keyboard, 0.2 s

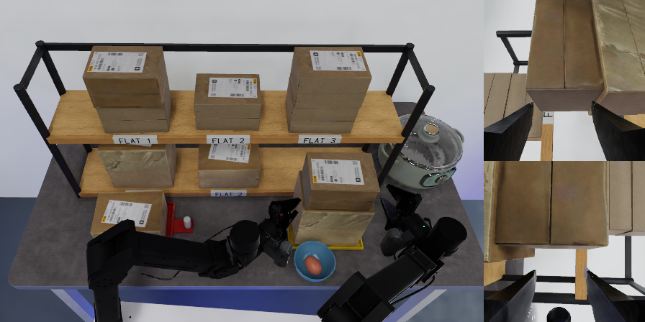R 393 826 534, -38 8 92, 0 -100 8, 50. L 152 831 495, 73 0 68, 0 100 0, 58. Camera 1084, 2 79 61, 100 -2 0

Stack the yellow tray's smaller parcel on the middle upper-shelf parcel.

R> a6 r1 x1 L> d7 r1 w17
